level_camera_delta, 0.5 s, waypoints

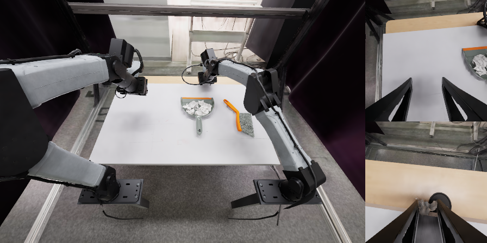R 136 546 695, -8 81 58, 99 -1 14, 36. L -185 409 459, 5 83 56, 100 0 -9, 57. Camera 553, 1 81 58, 100 -1 0

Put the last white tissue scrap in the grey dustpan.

R497479509505499502490 L500500500500500500501
